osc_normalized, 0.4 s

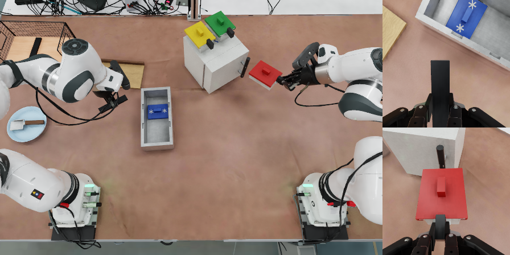R 417 -352 222, 35 42 -84, 75 -66 -2, 17. L 338 357 176, -1 2 -100, -85 -53 0, 26. Camera -90 27 1044, 34 0 -94, 0 -100 0

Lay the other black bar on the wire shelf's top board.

[0.226, -0.241, -0.098, 0.004, 0.007, -0.049, 1.00, 0.127, 0.340, 0.038, 0.000, 0.005, 0.274, 1.00]
